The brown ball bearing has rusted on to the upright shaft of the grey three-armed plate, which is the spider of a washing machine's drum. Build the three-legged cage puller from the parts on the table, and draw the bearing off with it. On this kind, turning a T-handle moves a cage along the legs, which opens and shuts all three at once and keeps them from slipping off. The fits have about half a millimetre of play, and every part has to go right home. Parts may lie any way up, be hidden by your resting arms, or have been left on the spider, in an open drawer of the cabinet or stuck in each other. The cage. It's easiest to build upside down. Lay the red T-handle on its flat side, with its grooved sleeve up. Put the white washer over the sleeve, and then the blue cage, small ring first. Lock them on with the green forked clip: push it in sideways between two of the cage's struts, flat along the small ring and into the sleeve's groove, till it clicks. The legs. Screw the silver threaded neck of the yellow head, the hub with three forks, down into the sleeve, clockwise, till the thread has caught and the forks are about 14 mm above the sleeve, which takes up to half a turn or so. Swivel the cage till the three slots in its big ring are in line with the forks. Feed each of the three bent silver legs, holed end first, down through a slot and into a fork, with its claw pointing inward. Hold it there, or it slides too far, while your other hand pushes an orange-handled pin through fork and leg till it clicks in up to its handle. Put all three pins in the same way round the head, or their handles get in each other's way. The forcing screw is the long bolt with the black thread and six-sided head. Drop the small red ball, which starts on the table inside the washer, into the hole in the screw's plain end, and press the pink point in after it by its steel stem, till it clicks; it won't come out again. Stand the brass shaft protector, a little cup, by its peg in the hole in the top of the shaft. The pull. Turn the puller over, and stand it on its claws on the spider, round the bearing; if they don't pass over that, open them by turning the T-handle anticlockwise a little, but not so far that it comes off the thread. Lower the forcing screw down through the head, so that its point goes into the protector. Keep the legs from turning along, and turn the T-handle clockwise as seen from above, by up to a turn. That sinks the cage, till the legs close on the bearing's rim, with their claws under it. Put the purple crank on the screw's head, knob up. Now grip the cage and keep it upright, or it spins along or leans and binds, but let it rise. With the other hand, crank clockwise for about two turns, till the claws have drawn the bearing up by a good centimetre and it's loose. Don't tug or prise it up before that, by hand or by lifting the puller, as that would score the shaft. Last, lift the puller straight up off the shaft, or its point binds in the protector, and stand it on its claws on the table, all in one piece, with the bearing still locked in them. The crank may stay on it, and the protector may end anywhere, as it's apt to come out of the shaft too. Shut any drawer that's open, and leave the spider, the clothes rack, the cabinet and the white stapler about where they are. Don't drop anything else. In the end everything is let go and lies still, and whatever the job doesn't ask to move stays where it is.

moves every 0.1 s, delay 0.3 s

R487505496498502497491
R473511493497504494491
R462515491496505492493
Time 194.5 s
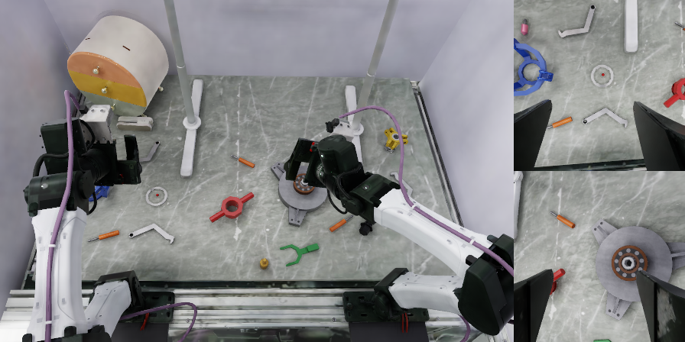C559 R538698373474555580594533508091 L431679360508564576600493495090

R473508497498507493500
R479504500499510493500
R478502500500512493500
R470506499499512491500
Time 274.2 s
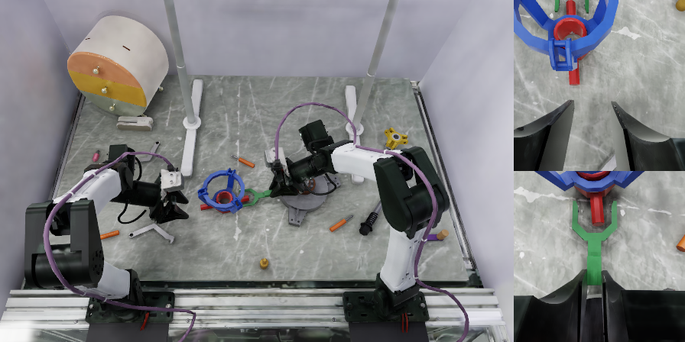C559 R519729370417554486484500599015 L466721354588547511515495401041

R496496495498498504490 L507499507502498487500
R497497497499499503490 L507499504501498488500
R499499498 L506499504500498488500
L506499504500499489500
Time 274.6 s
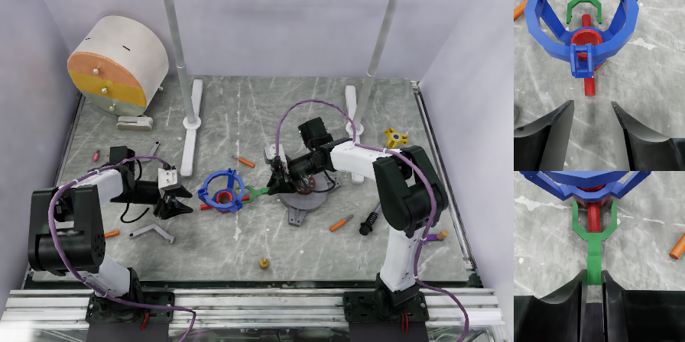C559 R517727370415551485482500598015 L468723359592537514515500401041

L505497502500499490500
R501502499 L504495499499500492500
R501502499 L504494497499500493500
R502502498 L503494496498500494500
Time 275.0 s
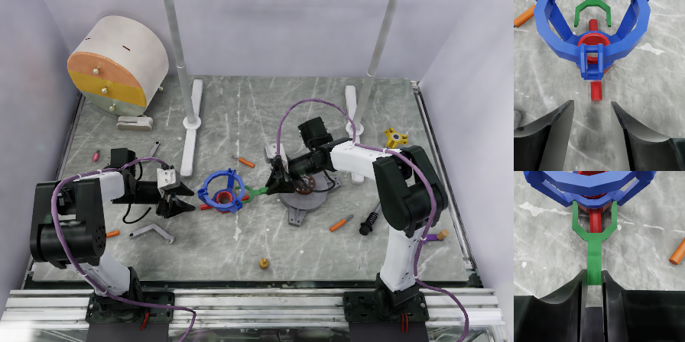C559 R516726370414549484481500598015 L469724361593532516517500401041

R502502498 L503494496498500494500
R502502498 L503494496498500494500
R502502498 L503495496498500495500
L503497496498500496500
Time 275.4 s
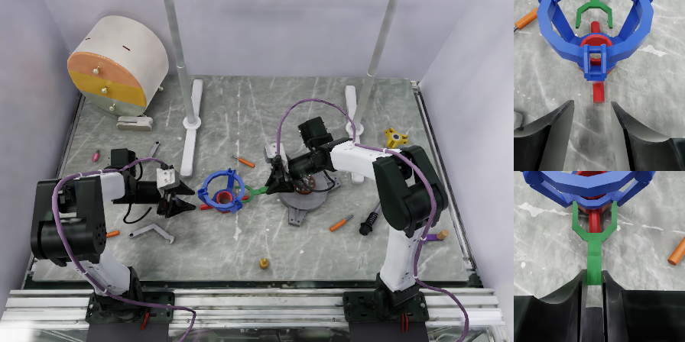C559 R516726370414548484482500598015 L469724362594530517517501402041

L502499497
hold
hold
R500499501
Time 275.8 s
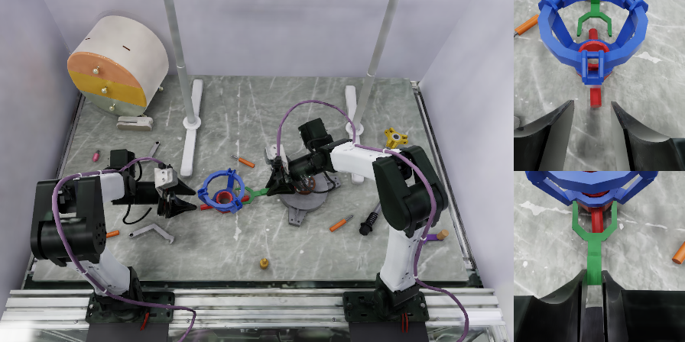C559 R516727369414549483482501598015 L470723361595526516517498402041

hold
hold
hold
hold
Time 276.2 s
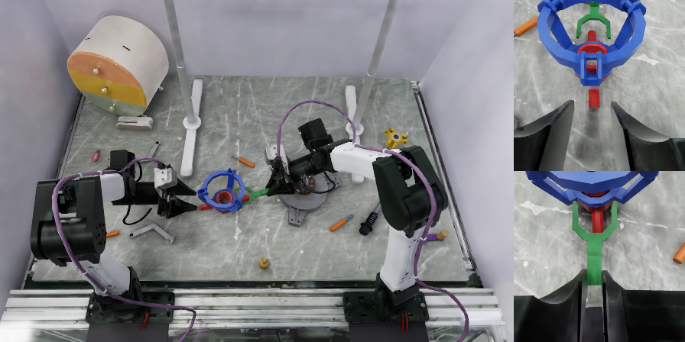C559 R516727369414549483482501598015 L470723361595525516517497402041

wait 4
L506504501501499501500
L511507502
L513507503502498501500
L513502509504499502500
L511499512505498503500
L509498514506498503500
L509499511505498503500
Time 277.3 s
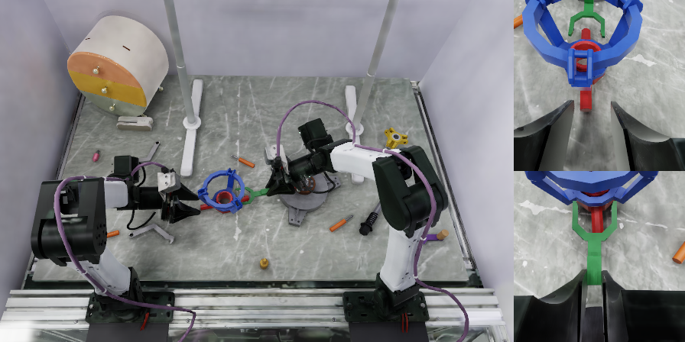C559 R516727369414549484482501598015 L472726359596524516518494402041

L507499511504498503500
L507500510504498503500
L508501510503498503500
L506502508503498503500
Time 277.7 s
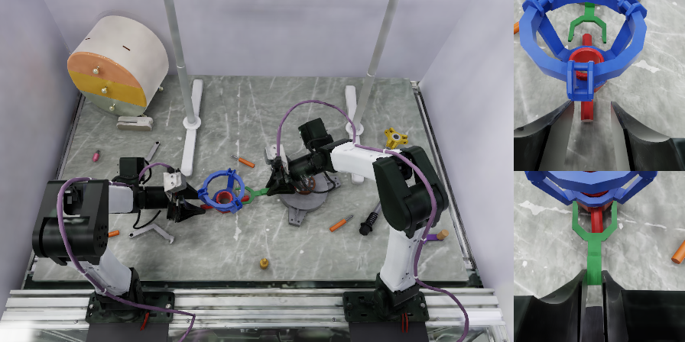C559 R516727369414549484482500598015 L476726360596524517518496402041

L504501507502498503500
L501502507502498503500
L501502505502498503500
L501502505502499503500
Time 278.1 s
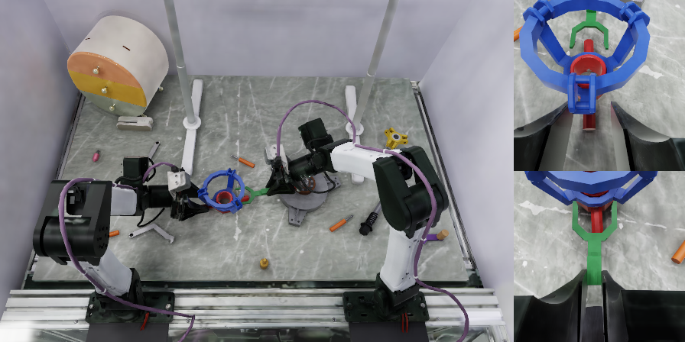C559 R516727369414549484482500598015 L477726361596524518519497402041

L501503504502499503500
L501502504
L500501504501499501460
L500500503501500501460
